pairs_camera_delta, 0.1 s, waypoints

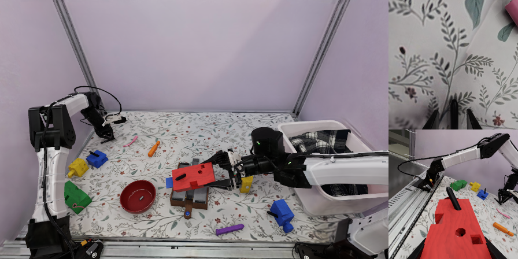R 36 129 532, -97 22 11, -14 -86 50, 60. L -424 34 935, 21 64 74, 53 56 -64, 32. Camera 649, -1 -77 -64

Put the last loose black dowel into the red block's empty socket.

R: position x=+0 y=+0 z=+0 rotation rx=+0.3 ry=-0.2 rz=+0.3 grip=-40 | L: position x=+4 y=+8 z=+6 rotation rx=-1.1 ry=+0.0 rz=-0.3 grip=-1
